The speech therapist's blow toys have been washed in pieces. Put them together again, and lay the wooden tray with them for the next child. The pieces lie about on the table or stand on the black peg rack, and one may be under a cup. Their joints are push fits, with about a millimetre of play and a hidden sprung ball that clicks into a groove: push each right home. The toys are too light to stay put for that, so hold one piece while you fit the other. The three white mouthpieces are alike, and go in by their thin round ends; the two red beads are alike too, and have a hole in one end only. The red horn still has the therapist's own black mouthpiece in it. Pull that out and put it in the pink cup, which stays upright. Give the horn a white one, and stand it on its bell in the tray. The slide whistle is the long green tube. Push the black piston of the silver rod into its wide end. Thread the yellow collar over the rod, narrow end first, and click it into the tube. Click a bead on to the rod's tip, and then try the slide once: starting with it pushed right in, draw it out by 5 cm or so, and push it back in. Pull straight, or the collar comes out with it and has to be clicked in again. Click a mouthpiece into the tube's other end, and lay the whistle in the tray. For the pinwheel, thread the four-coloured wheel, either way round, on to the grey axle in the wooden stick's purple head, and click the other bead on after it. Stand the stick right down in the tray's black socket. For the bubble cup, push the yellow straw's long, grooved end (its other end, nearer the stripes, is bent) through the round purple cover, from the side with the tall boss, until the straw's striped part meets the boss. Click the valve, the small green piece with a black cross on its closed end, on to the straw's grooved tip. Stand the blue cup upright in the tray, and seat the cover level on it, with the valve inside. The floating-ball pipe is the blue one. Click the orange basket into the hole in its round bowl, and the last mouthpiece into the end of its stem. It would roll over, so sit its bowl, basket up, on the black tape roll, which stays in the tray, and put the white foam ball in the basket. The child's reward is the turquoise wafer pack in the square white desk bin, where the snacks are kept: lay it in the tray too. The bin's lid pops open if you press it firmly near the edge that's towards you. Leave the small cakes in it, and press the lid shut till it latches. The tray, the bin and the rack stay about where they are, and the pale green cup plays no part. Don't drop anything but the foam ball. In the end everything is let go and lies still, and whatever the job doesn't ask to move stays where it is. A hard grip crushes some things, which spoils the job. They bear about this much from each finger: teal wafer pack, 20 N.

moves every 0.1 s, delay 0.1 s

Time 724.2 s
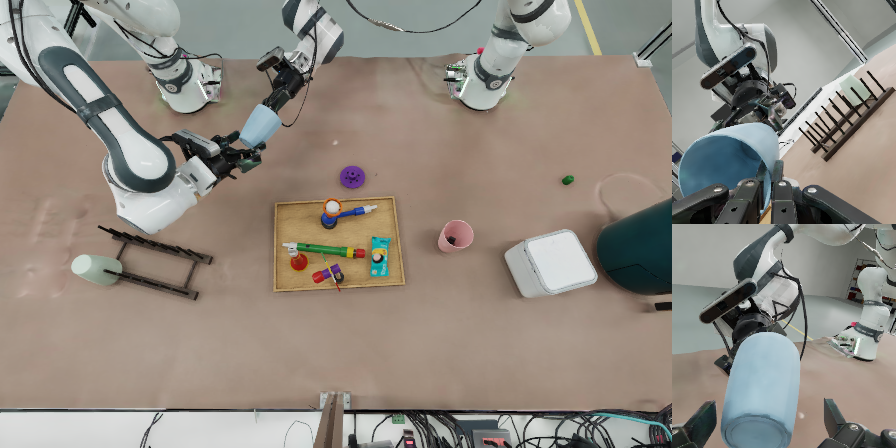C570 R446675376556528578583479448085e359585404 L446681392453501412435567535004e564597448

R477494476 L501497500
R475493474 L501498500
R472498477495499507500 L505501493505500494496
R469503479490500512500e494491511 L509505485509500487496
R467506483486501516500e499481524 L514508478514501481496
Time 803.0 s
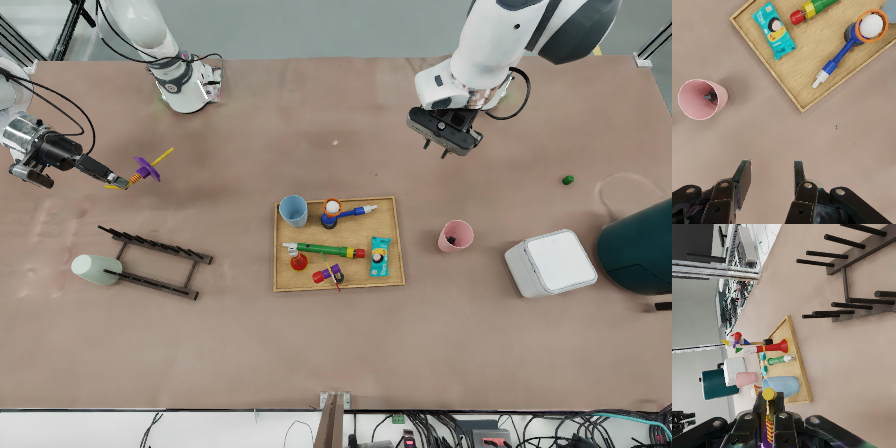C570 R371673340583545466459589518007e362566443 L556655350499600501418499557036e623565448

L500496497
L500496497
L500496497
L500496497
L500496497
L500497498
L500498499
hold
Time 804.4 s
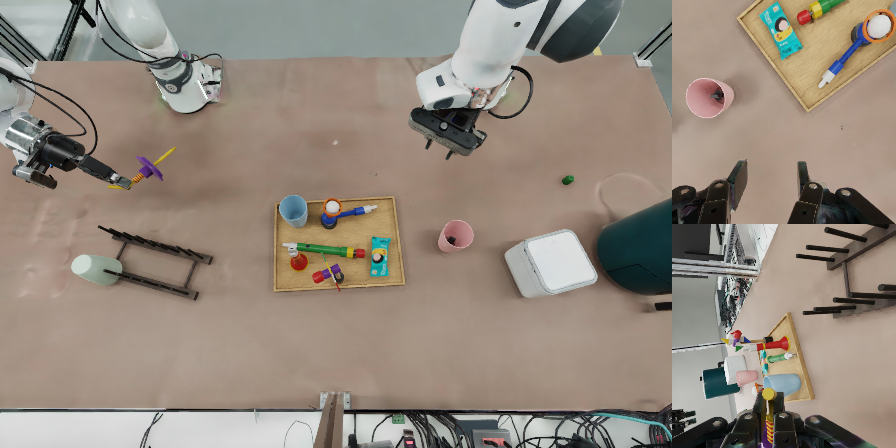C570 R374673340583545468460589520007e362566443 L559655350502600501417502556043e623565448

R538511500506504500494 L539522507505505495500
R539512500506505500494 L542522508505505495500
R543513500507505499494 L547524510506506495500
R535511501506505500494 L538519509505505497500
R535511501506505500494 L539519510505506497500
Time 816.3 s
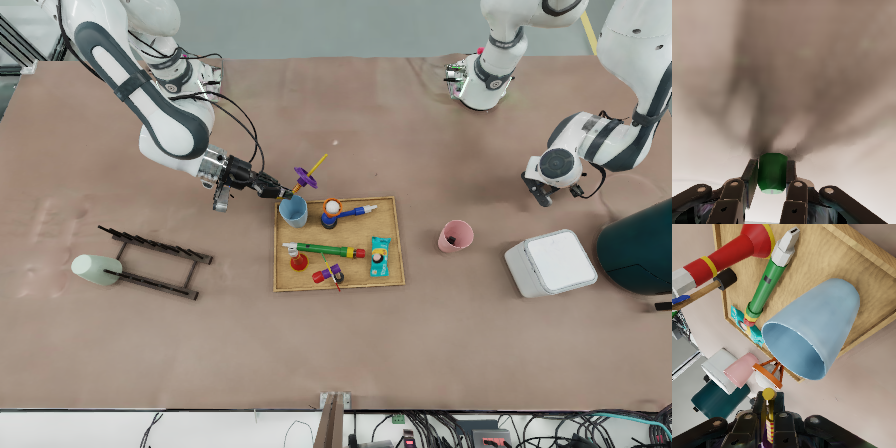C570 R469694343584552486473563573007e367576416 L687731372564572526462500592024e628579411

L500498500
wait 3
L500488501
L499478501
L488469501499500501490
L475464503498501502490
L467466506497502503490
L455472509497503505490
L448478511496503506490
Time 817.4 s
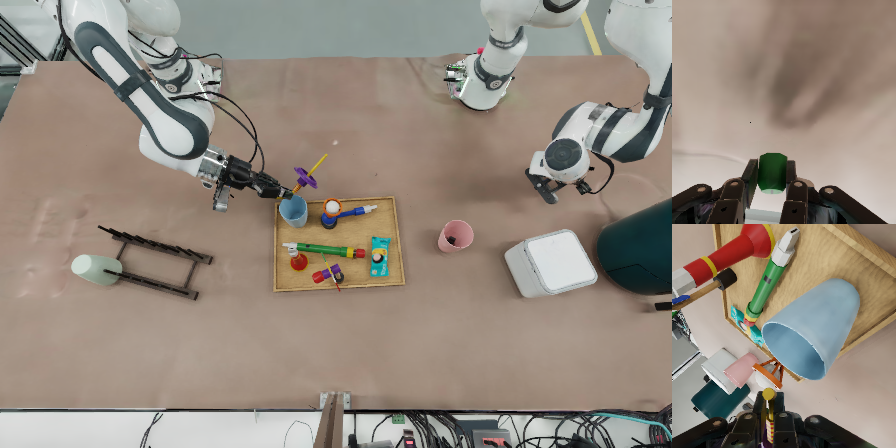C570 R469694343584552486473563573007e367576416 L683721369564573522463505593024e629574419

L444482512496502506490
L455488513497500505490
L455489513497499504490
L453490512497499505490
L447489511496499505490
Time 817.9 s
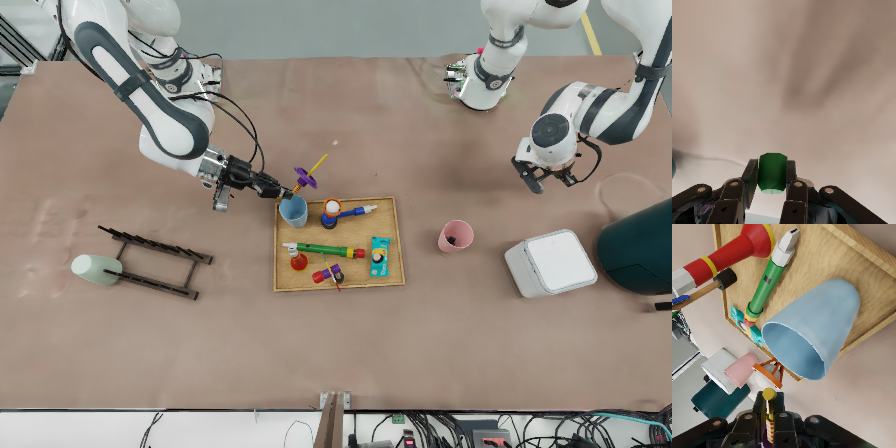C570 R469694343584552486473563573007e367576416 L669715369561578514468509594024e630569432

L456491511497499504490
L455490511496499504490
L453490512496499505490
L448489512495499506490
L457490512497499505490
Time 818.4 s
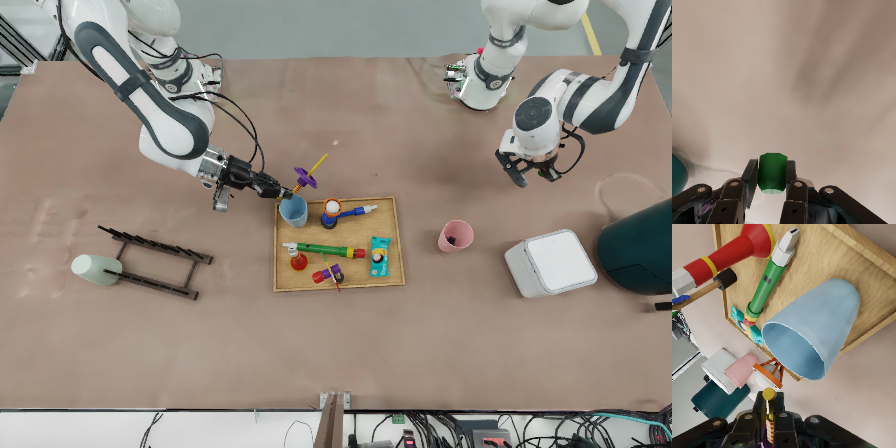C570 R469694343584552486473563573007e367576416 L654712369558581506470514594024e630566440

L456489512497499505490
L454489512496499505490
L449488512496499506490
L458491512497499505490
L456490513497499505490
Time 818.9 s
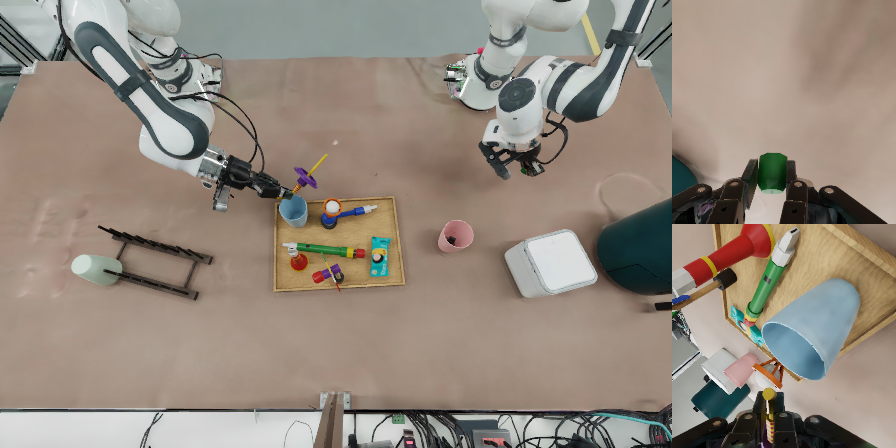C570 R469694343584552486473563573007e367576416 L639708369553585499472519594024e630565448

L455490513496499505490
L449489513496500506490
L458491512497499505490
L457491513497500505490
L456490513497499505490
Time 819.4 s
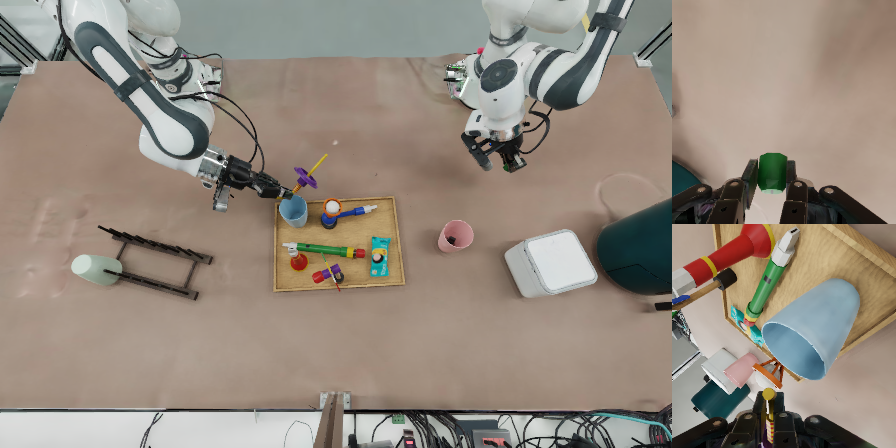C570 R469694343584552486473563573007e367576416 L625704369549587491474524593024e631565453

L450489513496500506490
L459492512497499505490
L457491512497499505490
L455491512497499506490
L450490511497500506490
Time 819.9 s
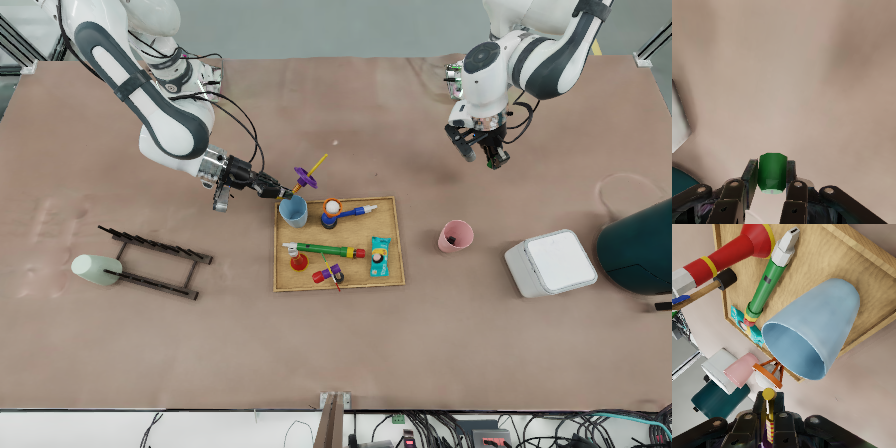C570 R469694343584552486473563573007e367576416 L612701369544588484475529592024e631565457

L458491510498500505490
L455490508497500506490
L452490507497500506490
L446489507496500507490
L455492507497500506490
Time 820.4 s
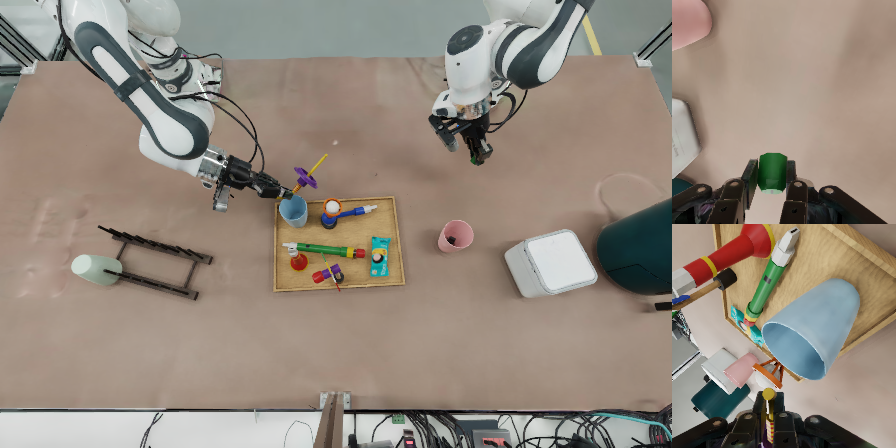C570 R469694343584552486473563573007e367576416 L598697370540589477476534591024e631565459

L453492508497500506490
L451491508497500506490
L446490508497500507490
L455492508498500506490
L453493508498500506490
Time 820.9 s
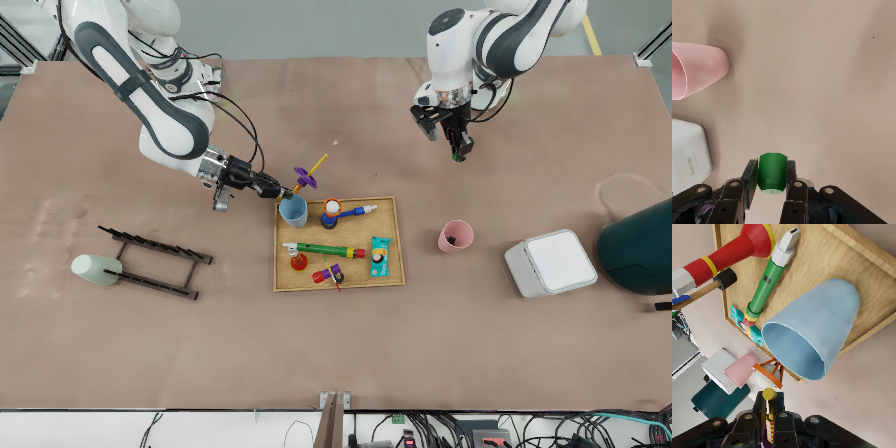C570 R469694343584552486473563573007e367576416 L584692370534589469477540589024e630565460

L451494508498500506490
L445493508498500507490
L453497508499500506490
L451498508500500506490
L448499508499500506490
